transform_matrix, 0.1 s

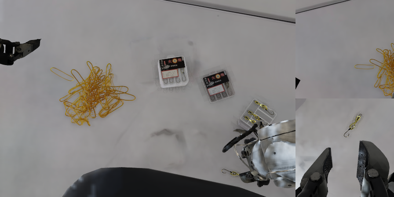R 283 -202 97, 1 2 -100, -90 -43 -1, 32. L 458 340 233, 80 -24 -55, -28 -96 0, 120. Camera 175 6 1032, 23 4 -97, 17 -98 0
right matrix: 0.428 -0.904 0.007 0.283 -0.904 -0.428 0.015 -0.202 -0.011 -0.013 -1.000 0.097; gripper: 0.032
left matrix: 0.533 -0.281 0.798 0.458 -0.154 -0.960 -0.236 0.340 0.832 0.003 -0.555 0.233; gripper: 0.120

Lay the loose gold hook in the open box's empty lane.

right matrix: 0.312 -0.950 0.027 0.272 -0.947 -0.313 -0.065 -0.199 0.070 -0.006 -0.998 0.085; gripper: 0.028
